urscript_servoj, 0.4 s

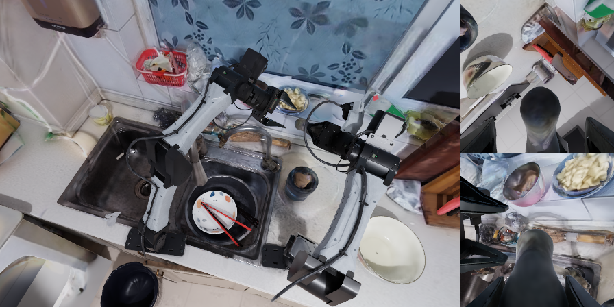R joints -23 64 80 -60 -45 2, 286 -224 515, 74 45 -50, 16 -84 -52, 40. L joints -33 119 132 -62 49 -92, 344 -146 493, -5 -86 -50, 66 -40 63, 61. Camera -155 -16 1065, 52 3 -85, 11 -99 3
servoj([-0.4042, 1.1130, 1.3900, -1.0528, -0.7829, 0.0378]) # right
rq_move(150) # right
servoj([-0.5786, 2.0698, 2.2987, -1.0857, 0.8507, -1.6102]) # left
rq_move(97) # left

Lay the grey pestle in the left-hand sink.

servoj([-0.3720, 1.1136, 1.3528, -0.9493, -0.8105, 0.0645]) # right
rq_move(255) # right
servoj([-0.5744, 2.0482, 2.2976, -1.0404, 0.8196, -1.6200]) # left
rq_move(95) # left
